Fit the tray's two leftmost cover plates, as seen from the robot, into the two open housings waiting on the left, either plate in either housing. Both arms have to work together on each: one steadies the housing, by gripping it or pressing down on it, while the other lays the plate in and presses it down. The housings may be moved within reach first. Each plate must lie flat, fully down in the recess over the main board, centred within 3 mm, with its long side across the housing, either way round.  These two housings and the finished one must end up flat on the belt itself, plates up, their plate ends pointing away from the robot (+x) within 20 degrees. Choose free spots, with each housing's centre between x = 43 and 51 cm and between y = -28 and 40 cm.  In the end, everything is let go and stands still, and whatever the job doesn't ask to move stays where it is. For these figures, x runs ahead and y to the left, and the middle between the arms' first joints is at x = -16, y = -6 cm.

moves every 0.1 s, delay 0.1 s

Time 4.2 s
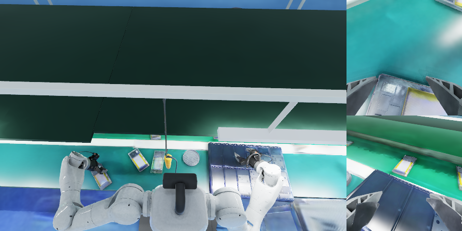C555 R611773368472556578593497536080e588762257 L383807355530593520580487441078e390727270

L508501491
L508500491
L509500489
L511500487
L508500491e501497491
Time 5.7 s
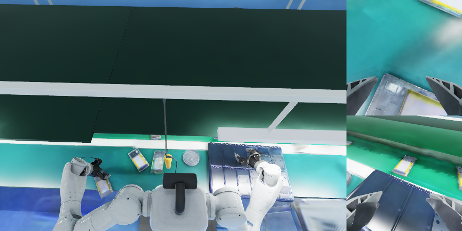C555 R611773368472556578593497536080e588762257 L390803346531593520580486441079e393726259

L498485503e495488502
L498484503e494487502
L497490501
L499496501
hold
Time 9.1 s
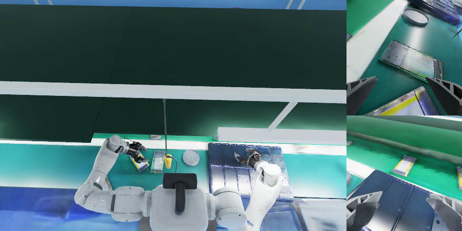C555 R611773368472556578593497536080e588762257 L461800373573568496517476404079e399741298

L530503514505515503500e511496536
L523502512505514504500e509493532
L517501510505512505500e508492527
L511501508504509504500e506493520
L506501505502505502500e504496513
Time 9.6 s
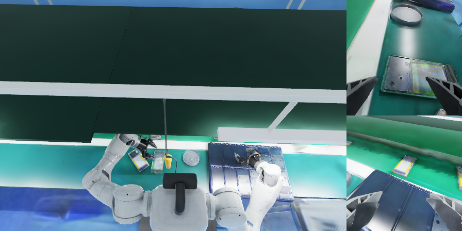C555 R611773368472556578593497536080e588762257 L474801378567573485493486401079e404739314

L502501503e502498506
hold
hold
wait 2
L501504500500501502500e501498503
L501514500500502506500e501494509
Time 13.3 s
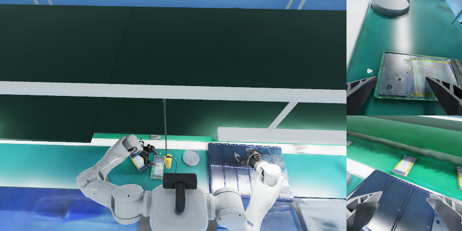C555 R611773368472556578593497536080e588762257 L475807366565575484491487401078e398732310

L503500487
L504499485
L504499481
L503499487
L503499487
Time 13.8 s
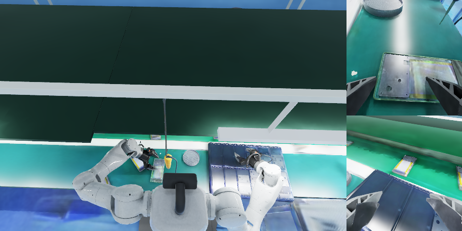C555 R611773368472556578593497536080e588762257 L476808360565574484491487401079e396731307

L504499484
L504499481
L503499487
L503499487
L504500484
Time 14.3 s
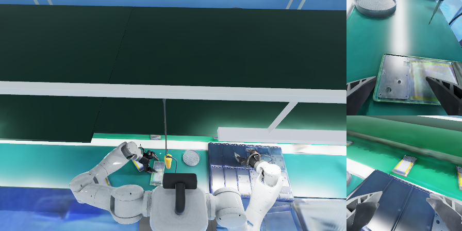C555 R611773368472556578593497536080e588762257 L477807355565574484491487401079e394729304

L505500481
L504499486
L503499486
L503500484
L504500481
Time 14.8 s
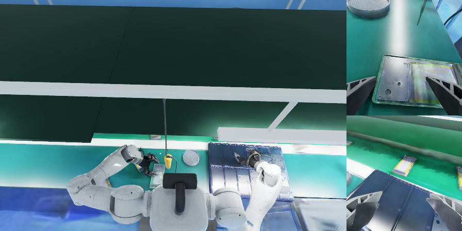C555 R611773368472556578593497536080e588762257 L477808349565574485491488401079e392727301

L503499486
L503499485
L504499483
L504500480
L503500486
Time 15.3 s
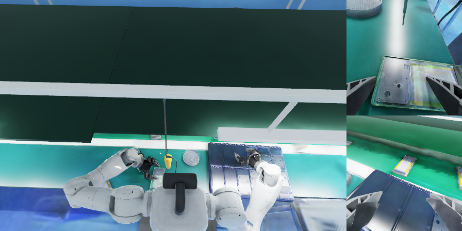C555 R611773368472556578593497536080e588762257 L478807344565574484491488401079e390725298

L503499486
L504499484
L504499482
L504499487
L502493493
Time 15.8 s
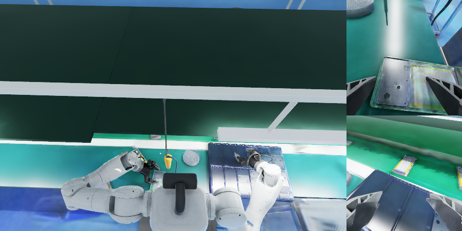C555 R611773368472556578593497536080e588762257 L479808338565574484491487401079e389722296

L501488499
L501487502
L501486503
L501484503
L501483503
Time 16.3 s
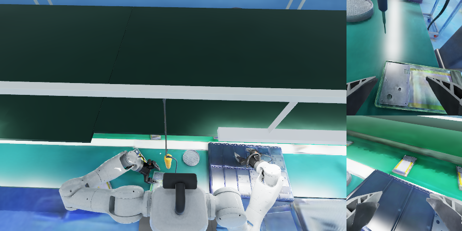C555 R611773368472556578593497536080e588762257 L479803338565574483490486401079e388720296

L501483503
L501483503
L501488503
L501493501
L501497499
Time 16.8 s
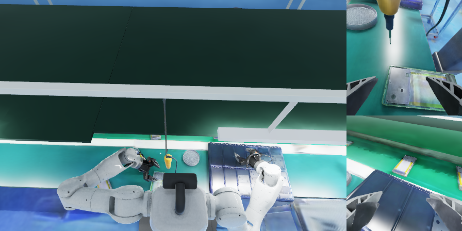C555 R611773368472556578593497536080e588762257 L479797340565574483490486401079e388718296

L501497499
L501498499
L501498499
L501498500
hold
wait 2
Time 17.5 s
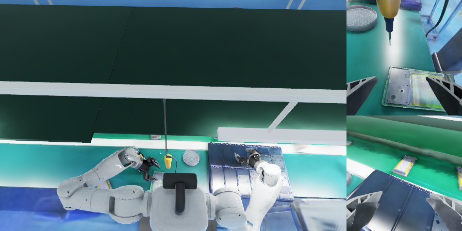C555 R611773368472556578593497536080e588762257 L479796340566573483490486401079e387716295

hold
L497501498501500501500e499497499
L489502495503502504500e497488496
L477504490506504506500e494477491
L469504485508505508500e493468483
L464502480509504508500e494462475
L465498476509503506500e497460467
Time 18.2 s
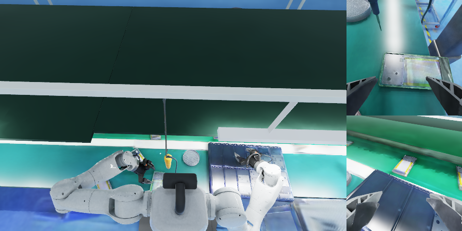C555 R611773368472556578593497536080e588762257 L469797336558580488486495401079e386708290

L469494473509501504500e500462459
L478490472509499502500e505468453
L490487474509497498500e509476450
L501485479508496495500e512484452
L508485485507495494500e513491458
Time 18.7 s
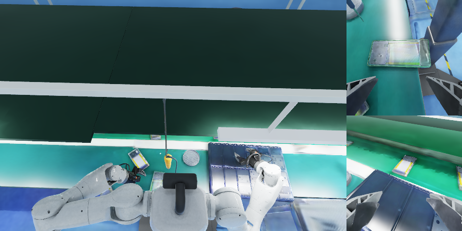C555 R611773368472556578593497536080e588762257 L457793324556583502486512402079e386692270

L511487491507496494500e511496467
L509491495504497496500e508498480
L504496497e503499492
hold
hold
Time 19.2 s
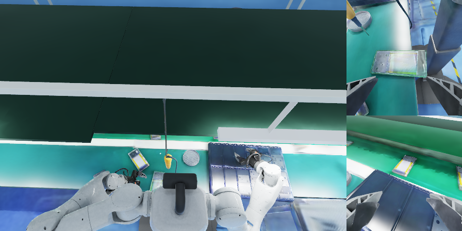C555 R611773368472556578593497536080e588762257 L460788321561579510492519402079e390689257

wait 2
L499501501e500500500
L494503503502499501500e501500497
L486506507505498504500e503499493
L477509510507496506500e505498489
L471510511509495507500e507498486
L465510511510495509500e509498483
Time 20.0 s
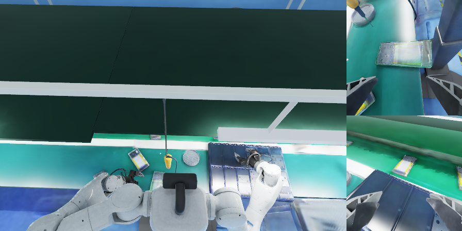C555 R611773368472556578593497536080e588762257 L452792325554581521494529405079e392689253

L461510511511495510500e511499481
L458509510513495511500e512500479
L456508507513494511500e515500476
L457507503513495511500e517502475
L458506499514496511500e519504474
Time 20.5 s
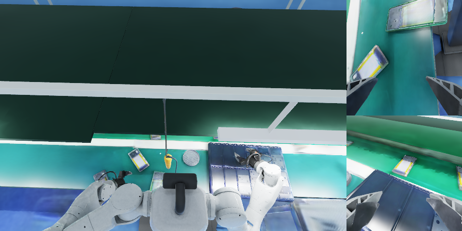C555 R611773368472556578593497536080e588762257 L431796330536582545493550414079e398689242

L462505494514497511500e521505473
L468505490513498510500e523506473
L476505486512499509500e525508474
L483505482511500508500e527510475
L493506479511501507500e528511476
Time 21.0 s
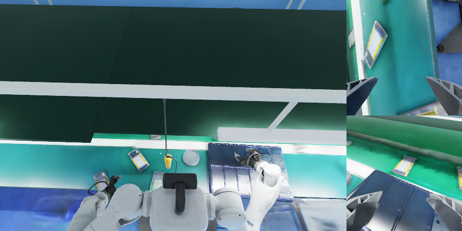C555 R611773368472556578593497536080e588762257 L417797326523574563484567427079e408691230

L502508478510502505500e529513477
L512510477509503503500e530515479
L520510478509503501500e531516481
L528511478508504499500e531516484
L535511480508505498500e530516486
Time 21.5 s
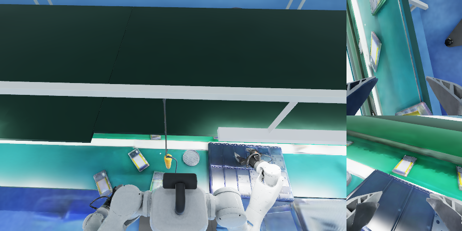C555 R611773368472556578593497536080e588762257 L422800315523563574474577442079e423698219

L540510482507505497500e530516488
L544509484507505496500e529516490
L546507487507506495500e527515493
L546506489506506494500e525515495
L544504491505505494500e523513496
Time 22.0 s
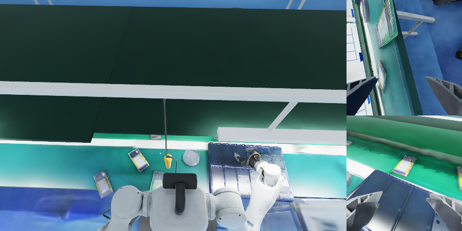C555 R611773368472556578593497536080e588762257 L443804306536551578473586456079e437705213

L540502493505504494500e520511497
L535501495504504494500e517510498
L529501497503503496500e514508499
L521500498503502497500e510506500
L512500499e506504500
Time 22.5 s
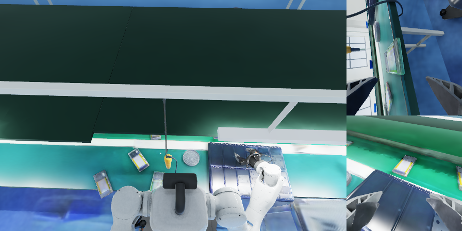C555 R611773368472556578593497536080e588762257 L461805303546542578478591464079e445710212

L504501500e502502500
hold
hold
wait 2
L505506509501500499500e500512502
L515513528505500497500e500534507
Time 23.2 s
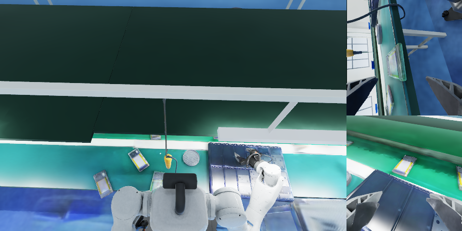C555 R611773368472556578593497536080e588762257 L464805303547540579479592465079e447712212

L519514535507501496500e500540509
L512507522504501498500e500524506
L503503506
hold
hold
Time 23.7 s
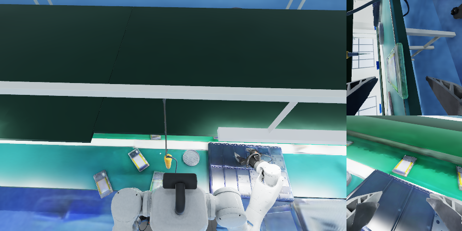C555 R611773368472556578593497536080e588762257 L469809312548534581482594471079e447722214

hold
L500500500500500500460
L500500500500500500460
L500500500500500500460
L500500500500500500460
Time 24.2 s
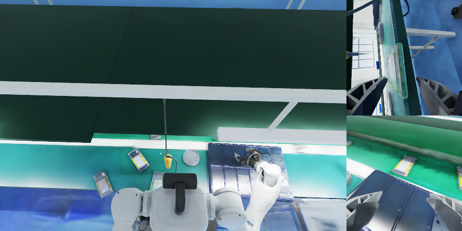C555 R611773368472556578593497536080e588762257 L469809312548534581482594471041e447722214

L500500500500500500466
L500500500500500500482
L500500500500500500485
L500500500500500500485
L500500500500500500485
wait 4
L500494500503500498490e499499500
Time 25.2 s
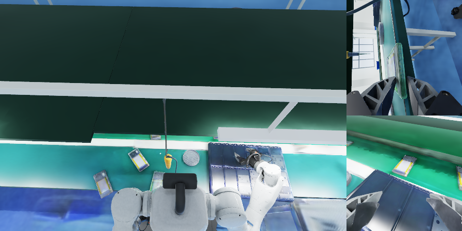C555 R611773368472556578593497536080e588762257 L469809312548534581483594471016e447722214

L501480499509500495490e496498500
L500469498514500492486e494498500
L499474496512500493489e494498500
L498490496505500497493e497498500
L499497499501499499493
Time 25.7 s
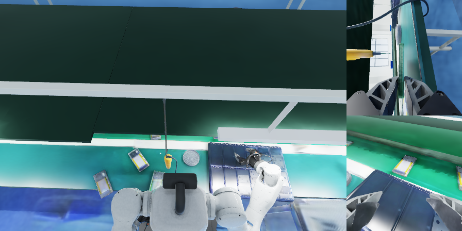C555 R611773368472556578593497536080e588762257 L469799311551516584492599486008e445722214

L500498500500499500493
L500498500
L500498500
L500498500
hold
L492498499e496499500
L478496497e489498501
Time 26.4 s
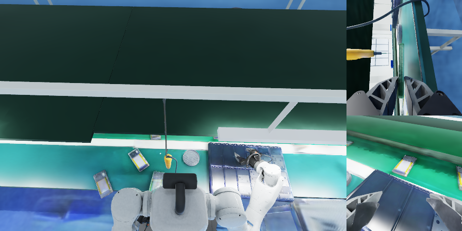C555 R611773368472556578593497536080e588762257 L469798311550516585492599486008e445721214

L473497496e488497501
L483500497e493499501
L495500498
L499500499
hold
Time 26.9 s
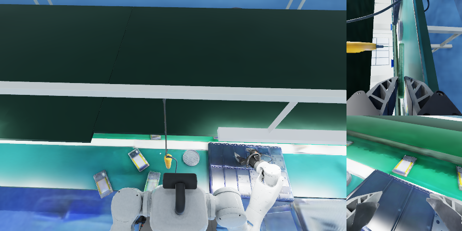C555 R611773368472556578593497536080e588762257 L462797310550516585492599486008e442720214

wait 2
L497500501e497501501
L490499503500500501493e490499502
L481498505500500502493e482497503
L472497509500499503493e474495505
L465495513500499504493e467493508
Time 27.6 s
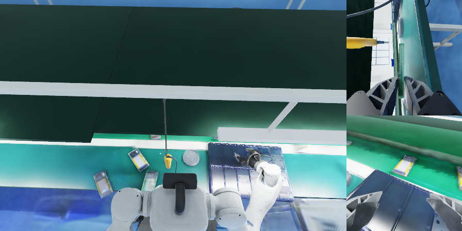C555 R611773368472556578593497536080e588762257 L455796313549516586491599487008e434719217

L461494518500499505493e461491512
L458491524500499505493e456489516
L459488531500499504493e453488521
L461487537500499503493e452487527
L465486542500499503493e452487532
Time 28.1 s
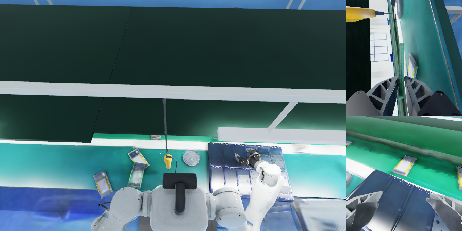C555 R611773368472556578593497536080e588762257 L436792326545519587486598486008e416715225

L470486547499499502493e454487537
L478486551e457487542
L486487553499500499493e461489546
L494489553498500498493e466490548
L501492551497500498493e472491548
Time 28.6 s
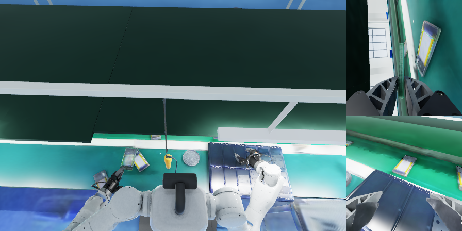C555 R611773368472556578593497536080e588762257 L424785351542520588487598484008e395709245

L508494548496500497493e477493548
L513496544496500497493e482495546
L517498538496501497493e487496542
L518500531496501497493e491498537
L516501524497501497493e494499530
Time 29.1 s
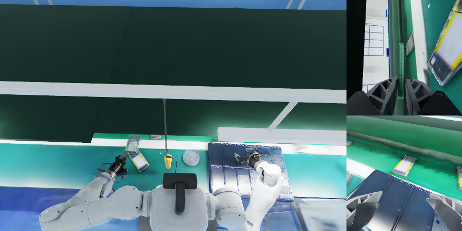C555 R611773368472556578593497536080e588762257 L429783374542524587493597477008e386706268

L513501517497501498493e496500523
L508502510e498500513
L503501505e499500506
hold
hold
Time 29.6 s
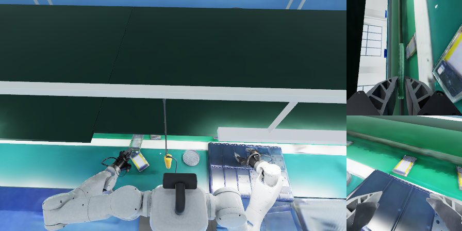C555 R611773368472556578593497536080e588762257 L434783380544526586496596473008e385705278

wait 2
L496502506499500501493e499500505
L487508521497500504493e498499519
L479513541496499506493e499500537
L477513562496499507493e502503552
L485509577496499505493e507508561
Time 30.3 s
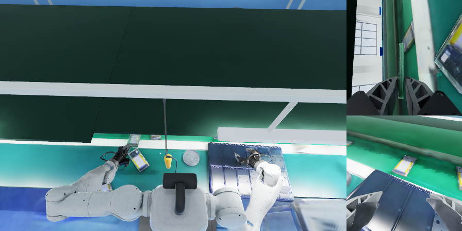C555 R611773368472556578593497536080e588762257 L428787392541533585491594468008e385706287

L497503585497497502493e513513563
L511498584498496498493e519517559
L521497573499497494493e522520550
L522497555499497493493e520518538
L514499533499497495493e514512522
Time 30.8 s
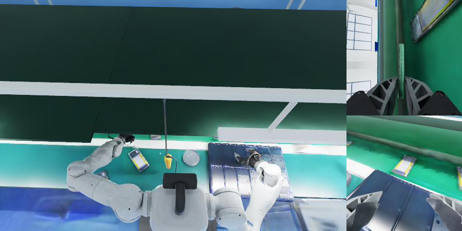C555 R611773368472556578593497536080e588762257 L433789430537536585495593463008e393712314

L505500513e506505508
L500500502
hold
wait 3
L499506499e502503502
L500518497e505508505
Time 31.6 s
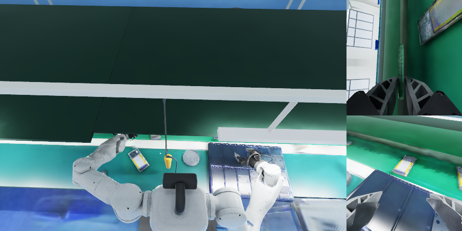C555 R611773368472556578593497536080e588762257 L435789435537536586499593462008e397715319

L500523495e506510506
L500517495e503506503
L499506498
hold
hold
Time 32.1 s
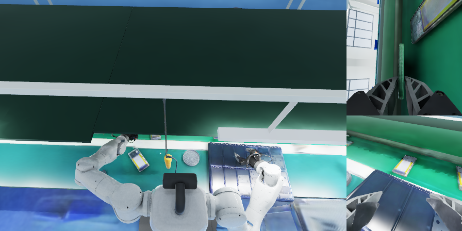C555 R611773368472556578593497536080e588762257 L435795434537536586498592462008e398717320

hold
L500503498497501502526
L500505496494501504526
L500508496491502506520
L500511496488502507500
L500510497490502507500
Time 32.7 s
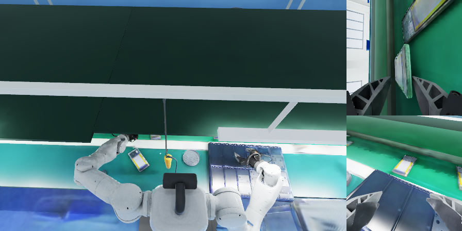C555 R611773368472556578593497536080e588762257 L435798432535547581492588453032e398716321

L501510498490502507500
L501513496488502507500
L500506499493501505500
L499505499494501504500
L499508495491501506500
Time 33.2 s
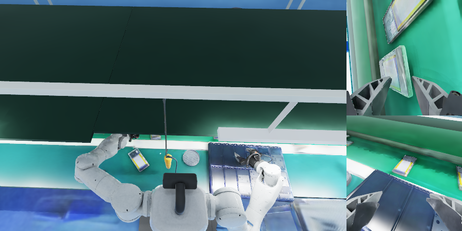C555 R611773368472556578593497536080e588762257 L435803431532563571481577439033e399713323

L500503491495501504500
L500498489
L499500490
L499496493
L500490493
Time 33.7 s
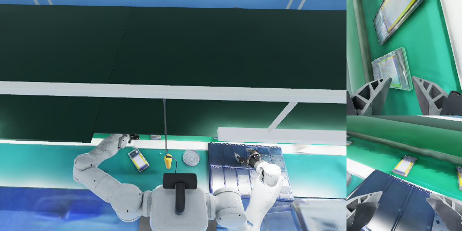C555 R611773368472556578593497536080e588762257 L435804427530568567477573435033e397711321

L499489493
L500489494
L500488494501500499500
L499486494502499499500
L499485494503499499500
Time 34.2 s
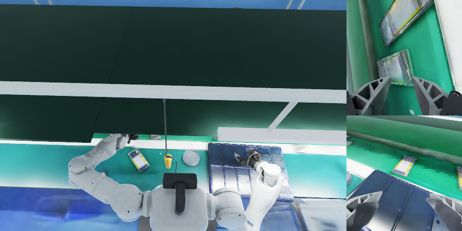C555 R611773368472556578593497536080e588762257 L435799424530568567478573436033e394709318

L501484495503500498500
L501485495
L501491497
L501496499
hold
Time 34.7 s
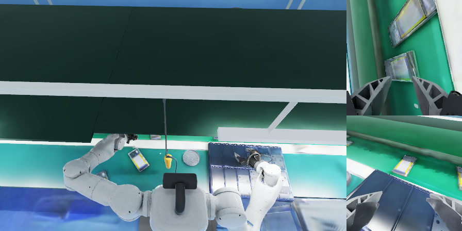C555 R611773368472556578593497536080e588762257 L435793422531565569480576438033e392707313

hold
hold
L498497494500500500540
L498494490501500500540
L498492488500500500533
L500492487500500500514
